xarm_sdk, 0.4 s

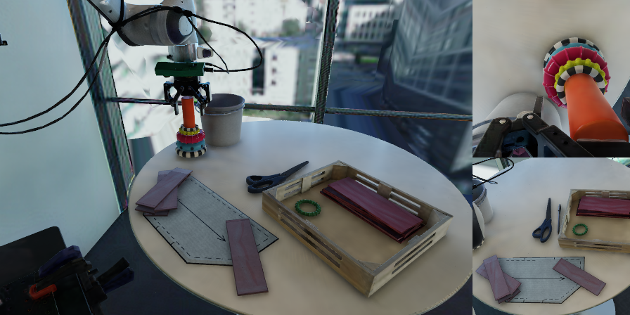R 641 367 139, 0 -1 -100, -71 70 -1, 80. Camera 202 -431 463, 54 69 -47, 78 -62 -1
arm.set_servo_cartesian([640.7, 367.3, 138.8, -179.7, -0.1, -134.8])
arm.set_gripper_position(774)

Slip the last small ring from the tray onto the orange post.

arm.set_servo_cartesian([639.9, 361.0, 226.6, -180.0, -0.3, -134.4])
arm.set_gripper_position(769)
